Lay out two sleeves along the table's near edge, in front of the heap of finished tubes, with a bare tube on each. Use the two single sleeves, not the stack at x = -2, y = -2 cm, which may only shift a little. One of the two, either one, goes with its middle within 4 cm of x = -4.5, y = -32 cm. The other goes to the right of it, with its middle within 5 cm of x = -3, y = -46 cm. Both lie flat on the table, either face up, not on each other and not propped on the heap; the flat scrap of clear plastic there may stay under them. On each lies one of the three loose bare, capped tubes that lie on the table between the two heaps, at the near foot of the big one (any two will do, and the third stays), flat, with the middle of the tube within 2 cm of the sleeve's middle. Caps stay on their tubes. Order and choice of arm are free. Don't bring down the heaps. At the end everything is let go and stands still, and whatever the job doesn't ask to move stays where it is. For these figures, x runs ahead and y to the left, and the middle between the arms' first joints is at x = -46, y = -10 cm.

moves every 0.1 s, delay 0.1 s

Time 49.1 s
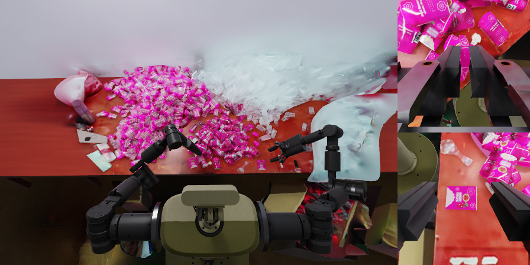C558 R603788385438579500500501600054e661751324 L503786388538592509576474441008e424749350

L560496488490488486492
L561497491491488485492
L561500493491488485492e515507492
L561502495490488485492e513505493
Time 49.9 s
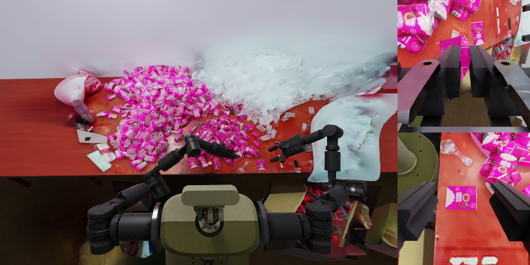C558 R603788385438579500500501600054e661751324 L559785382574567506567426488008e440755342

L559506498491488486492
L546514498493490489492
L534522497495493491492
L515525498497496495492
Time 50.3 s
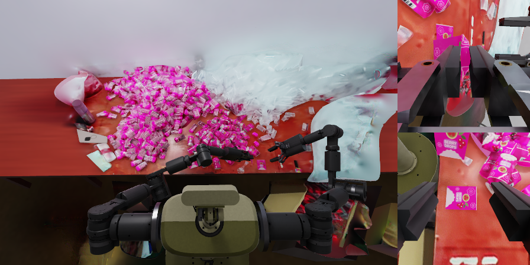C558 R603788385438579500500501600054e661751324 L579790382584554511553416506008e443755341

L500526499
L490518499501499502492
L485509498501498505492e498516488
L484505498502497506492e502515486
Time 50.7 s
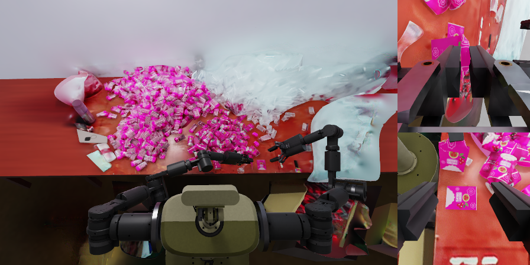C558 R603788385438579500500501600054e661751324 L576799381582556513556417508008e442758339

L485505497501496507492
L481507497502496509492
L477509497503496511492
L478513497503496510492e504511487
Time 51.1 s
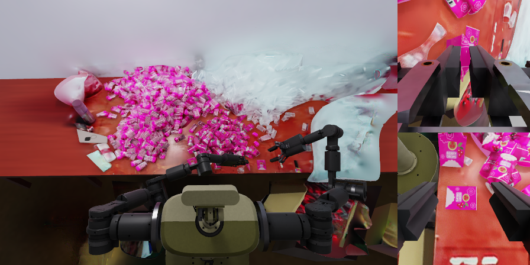C558 R603788385438579500500501600054e661751324 L568801380573565520565425510008e442762335

L481515497502497508492e506513484
L485518497501497506492
L487520498501498505492
L492515498501499503492
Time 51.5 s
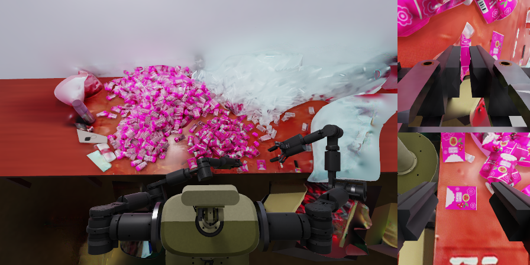C558 R603788385438579500500501600054e661751324 L561808379565572524572431510008e443766330

L496508499e502508489
L498505500e504507489
L499505499
L499503499
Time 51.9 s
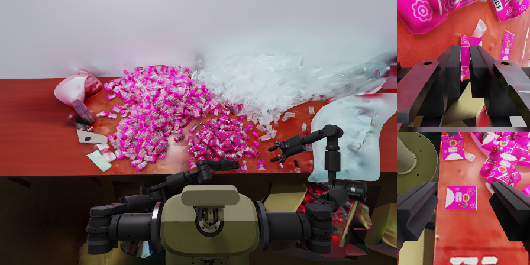C558 R603788385438579500500501600054e661751324 L560811378565572525572432510008e443768328

hold
hold
hold
L500500500500500500540
L500499500500500500540
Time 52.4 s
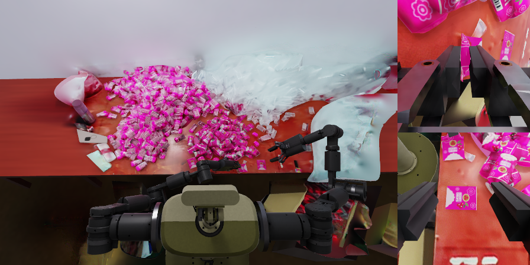C558 R603788385438579500500501600054e661751324 L560811378565572525572432510013e443768328

L499485500500500500537
L497471500500500500517
L488458505502503501500
L480451510504505502500
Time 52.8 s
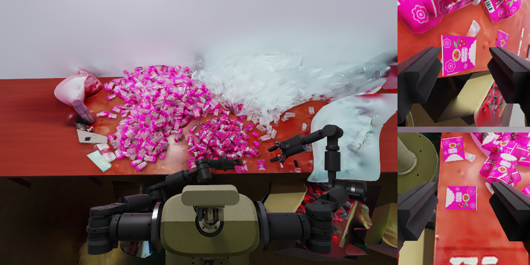C558 R603788385438579500500501600054e661751324 L558801378565572524573432508049e441766331

L465463520508509504500
L452478528512513506500
L444491533513513507500
L445496533513514507500
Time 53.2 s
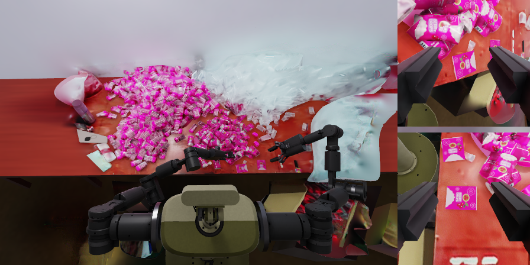C558 R603788385438579500500501600054e661751324 L540790389563574524578439485049e429760341

L444499533513515508500
L444497533513514507500e460493509
L444497533513514507500e463495504
L445498531513514507500
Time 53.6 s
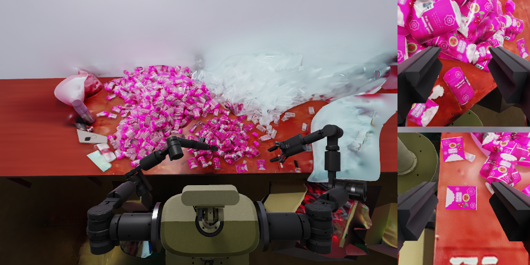C558 R603788385438579500500501600054e661751324 L516790402561576525576454455049e411756347

L444499533513514507500
L444500533513514507500
L444505532513514507500
L445509532513514507500
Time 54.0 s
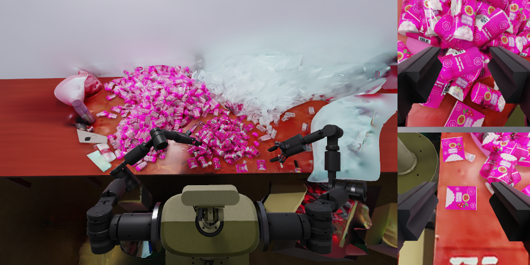C558 R603788385438579500500501600054e661751324 L493791415558577527567474430049e395751348

L447514530512513506500e473495494
L450518528511512506500e478498493
L460517522508509505500
L468513518507507503500
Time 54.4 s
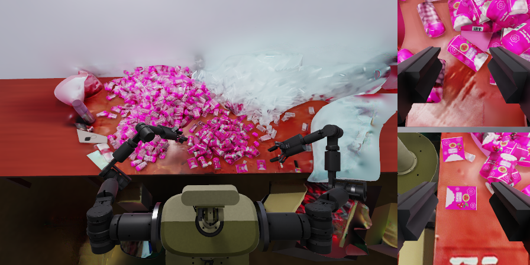C558 R603788385438579500500501600054e661751324 L472798427556577529554493416049e385749346

L477509514505505502500
L482507510504503502500
L491503505502502501500
L498500502
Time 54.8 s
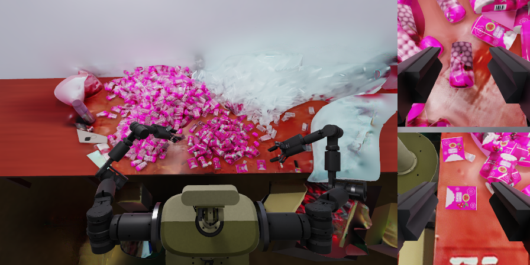C558 R603788385438579500500501600054e661751324 L465801431556577531548499413049e381748345

hold
hold
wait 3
L501511501
L502523502500499500500
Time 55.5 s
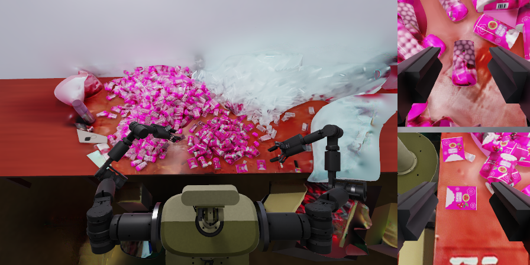C558 R603788385438579500500501600054e661751324 L465802432556577531548500413049e381748345

L502525501
L502523501
L502518501
L501514500
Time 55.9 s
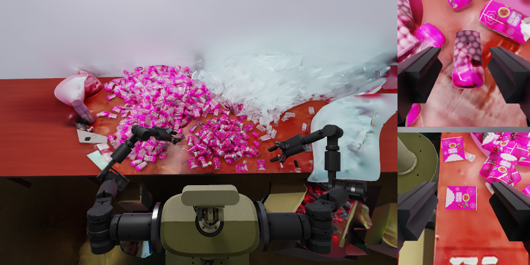C558 R603788385438579500500501600054e661751324 L465811433556577531550499413049e383751344

L500510500
L500508500
L500504500
hold
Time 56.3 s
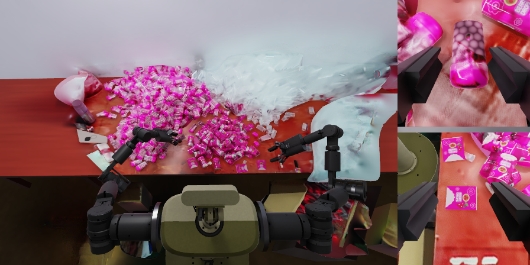C558 R603788385438579500500501600054e661751324 L465814433556577531550499413049e384753343

hold
hold
R487501503500500499500 L500500500500499500478
R473501505501500498500 L500500500500499500478
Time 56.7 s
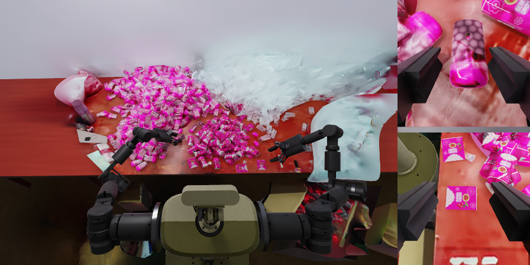C558 R602789385439579499500502600054e659751325 L465815433556577532550499413043e384752343

R458501507501499497500 L503489497500501500485
R449502509500499496500 L506478494500503500492
R443501511500499496500 L513466485500507500491
R441501511501499496500 L519459477500509500491
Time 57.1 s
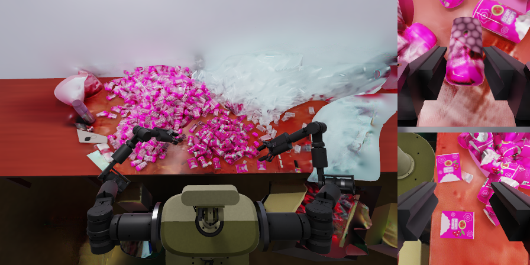C558 R582790388444583498500502600054e648753333 L468807429558577528545499411036e384751345

R440501511501498496500 L529466466501514500490
R440501511501498496500 L536477457500518500490
R440501511500499496500 L536485456499518500490
R440501511500499496500 L535488460500517500490
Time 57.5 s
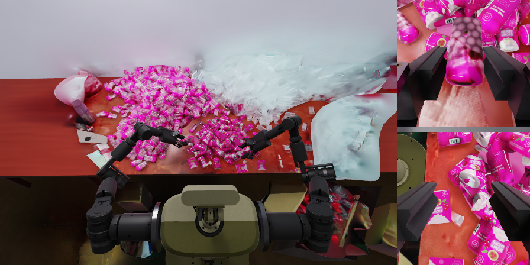C558 R557791393449586498498501600054e630752343 L481796413563577514523499403036e385747347

R440501511501499496500 L527493468500513500490
R440501510501499496500 L521494475500510500490e513503503
R440501510500499496500 L515496482500507500490e511503502
R440501510500499496500 L513497486500505500490
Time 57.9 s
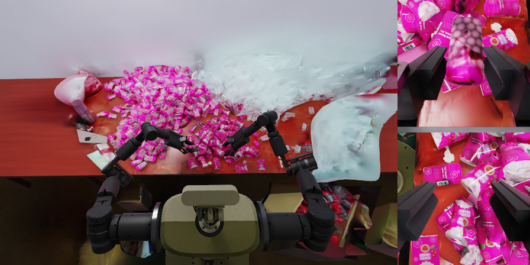C558 R532792398455589498497501600054e609747350 L492793401564577503506499400036e389747349

R444501507501499497500 L507498493
R449502505501499498500
R460502503
R467501501
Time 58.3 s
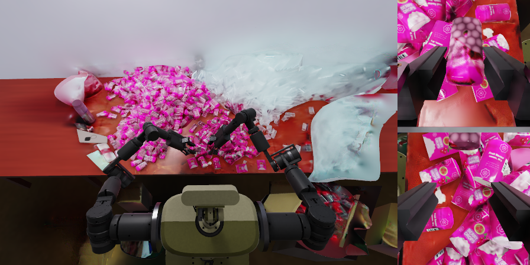C558 R510793400457590498496501600054e591739352 L493793400564577502504499400036e391747350

R474501500
R479502500
R484501500
R487501500
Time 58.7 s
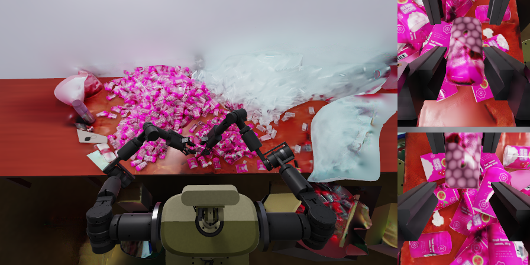C558 R502794400458591498497501600054e584735352 L493793400564577502504499400036e391747350

R490501500
R492501499
R496500500
Re499494501
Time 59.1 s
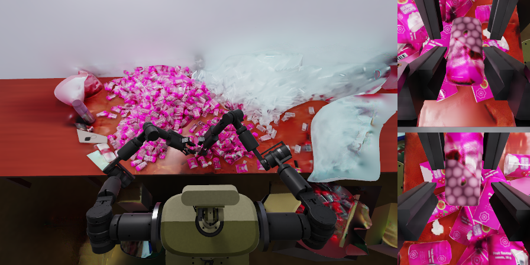C558 R499795400458591498496501600054e581733352 L493793400564577502504499400036e391747350

hold
hold
hold
hold
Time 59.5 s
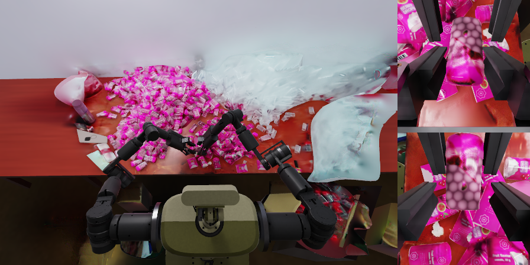C558 R498794400457590498496500600054e581733352 L493793400564577502504499400036e391747350

R500500500500500499468
R500500500500500499468
R500500500500500500477
R500500500500500500490
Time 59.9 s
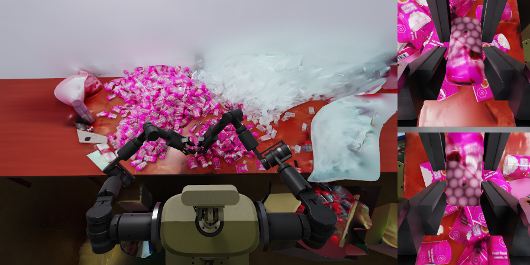C558 R499794400458591498496501600034e581732352 L492793400564577502504500400036e391747350

R500500500500500500490
R500500500500500500490
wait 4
L500500500500500500515
L500499500500500500515
L491492502500500500512
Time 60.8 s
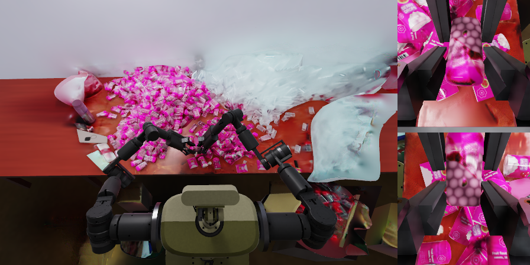C558 R499794401458591498496501600034e581732352 L493793400564577502504499400046e390746350

L482486506500499500500
R512499499 L482488523501489499500
R525498498 L484493539502479498500
R541499495 L490500547503475498500
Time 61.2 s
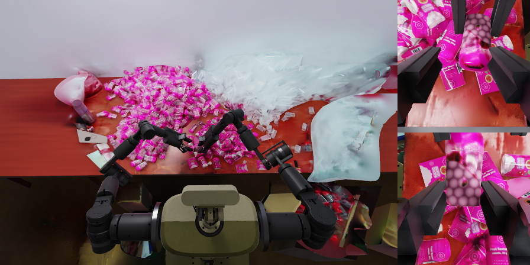C558 R503793400458591499496500600034e586735352 L487788409564576513519500402049e388746349

R551498493 L496506548503474499500
R557500491499501500490 L500508548504474499500
R559500489499502500490 L501509547504474498500e525520495
R560500488 L503513545503475498500e532520495
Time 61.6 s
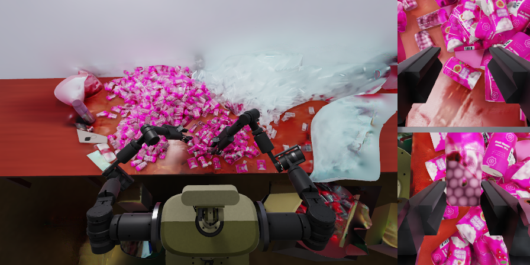C558 R526792397458591498497500600034e604744351 L485790430555573541557503418049e393751347

R559501487500502499490 L504516544503476499500
R559501487 L507516539503480499500
R559500487500502500490 L508517533502483499500
R559500487 L506514524502487500500
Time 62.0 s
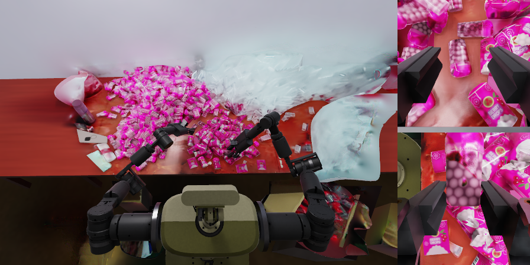C558 R550792391458591500500500600034e625749346 L487797447540570559580503441049e406757346

R560501486 L505511518502491500500
R560504487500502500490 L503505509501495500500
R559507489 L502501502
R555513491
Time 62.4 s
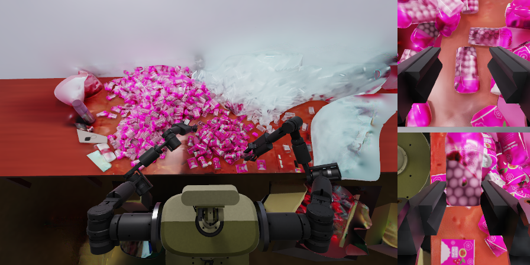C558 R575793386457590501501500600034e643752337 L488800452535569563585504448049e413758345

R552516493
R541516495
R532515497
R523512497
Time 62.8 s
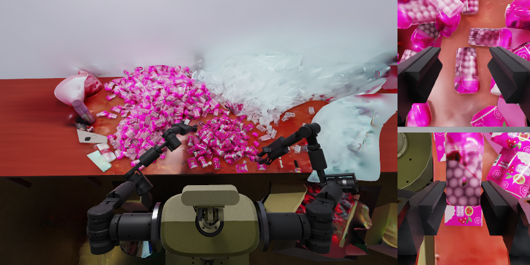C558 R593799383458591500501500600034e655752328 L489800452535569563585504448049e413758346

R519509498 Le495496503
R509504499 Le495496503
R502501500
R500500500
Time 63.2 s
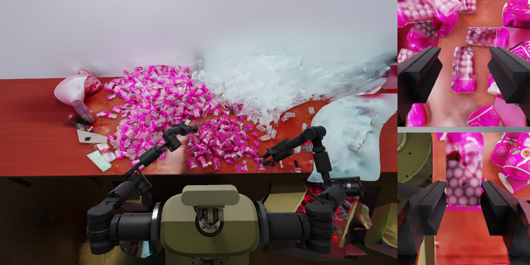C558 R598802383458591500502501600034e659752324 L489801451535570563585504448049e413757346

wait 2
R504510500 L500511504
R508519500 L501521508
R507521499 L501523507
R506520499 L502522505
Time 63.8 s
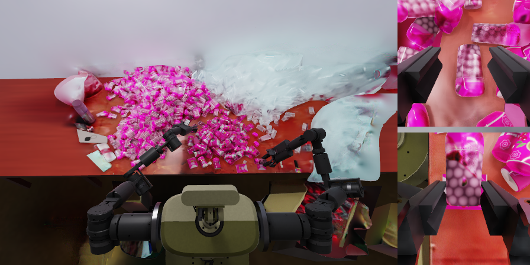C558 R599807383457590500502500600034e659754322 L489807454535569563585504448049e413758346

R503516500 L501518502500499500500
R501513500 L501514500
R500509500 L501510500
R501507499 L500508500e497499501
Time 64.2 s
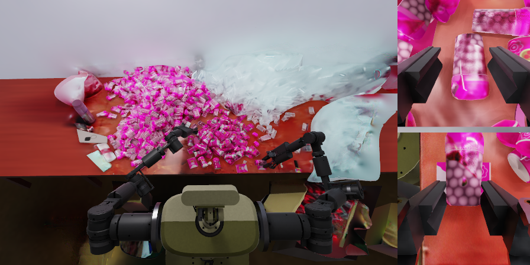C558 R601813383458591501502500600034e659755320 L489813455534569563585505448049e415759345

R500504499 L500504500e496498502
hold
hold
hold
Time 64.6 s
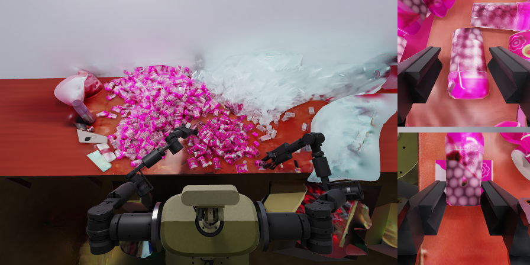C558 R601814383458591501502500600034e659756320 L490815454535569563586504448049e415759345

hold
hold
hold
hold
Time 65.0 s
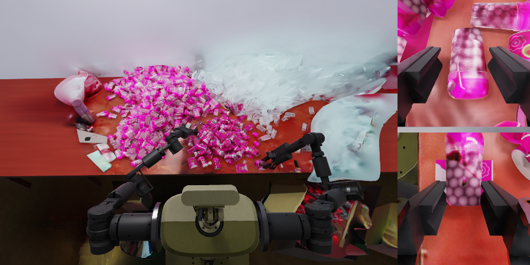C558 R601814383458591500502500600034e659756320 L490815454535569563586504448049e415759345

hold
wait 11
R501500501500501500520 L500500500500500500478
R501500500500501500520 L500500500500500500478
R500500500500500500517 L500500500500500500485
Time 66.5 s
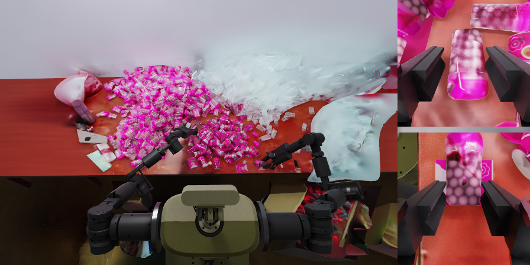C558 R601814383458591500502501600048e659756320 L490814454535569563586503449035e415759345

R500500500500500500505 L500501500500500500493
L500501500500500500493
L500500500500500500493
hold
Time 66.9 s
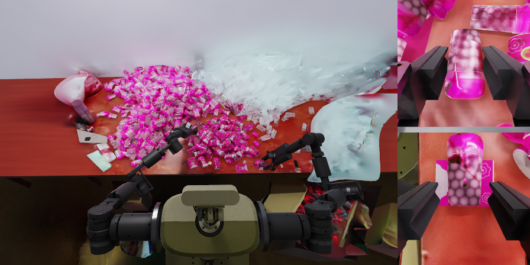C558 R601814383458591500502501600052e659755320 L490814454535569563586503449035e414759345

R500487500 L500490500
R500474500 L500479500
R502458503500499506500 L500466497
R505448504500498512500 L501457494
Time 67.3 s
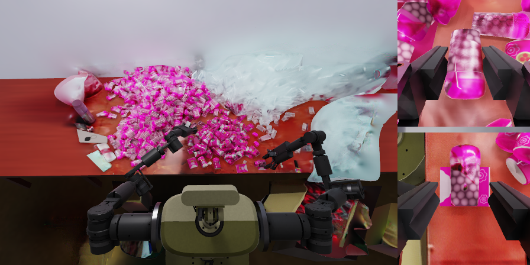C558 R600804383454589500502501600052e660753321 L489807454535570563586504449035e413757346

R507454504501499514500 L500460490
R507463504500499516500 L500467486
R505481502500499509500 L500483491
R501495500 L500495498
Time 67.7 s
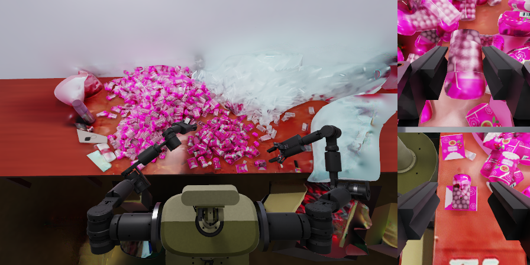C558 R604789385439579500500500600052e663749322 L490793449535569563585504448035e411755348

R500500500
hold
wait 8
L510498489500503500490
L519496479500506499490
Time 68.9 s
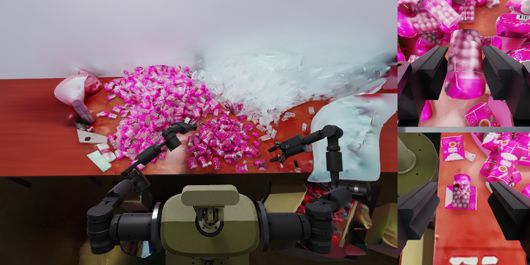C558 R603789385439579500500500600052e663749322 L490793448535569563585504448035e411755348

L529493467500508499490
L535492458500510500504
L539492454500511500500
L541491452500512500490e519514489
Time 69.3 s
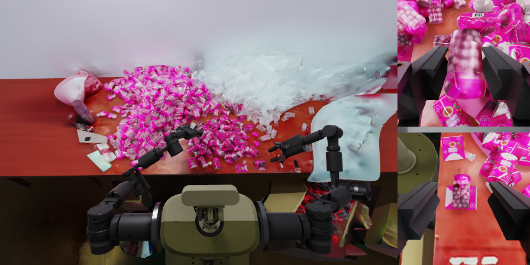C558 R603789385439579500500500600052e663749322 L504789432544569557577503436034e413758345

L543493453500512500490e523515487
L545495454500512499504
L547498456501512499500
L549501457500512499490
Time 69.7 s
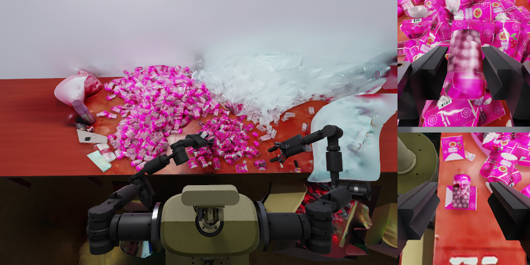C558 R603789385439579500500500600052e663749322 L523788412554569549564503424034e422762342

L550504459500513499490
L550505460500513499504e529506487
L550507460500513500500e532506485
L552506460500512499490
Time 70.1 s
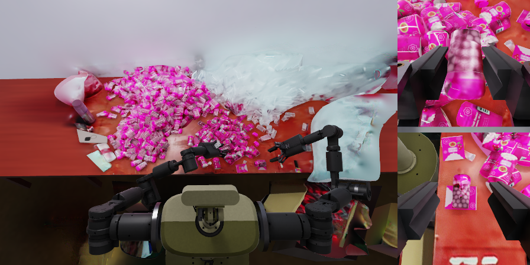C558 R603789385439579500500500600052e663749322 L544789395563568537548503412034e432763338

L550511461500512499490
L549516462500512499504
L536527472500509499500
L524536481500506500490e513512479
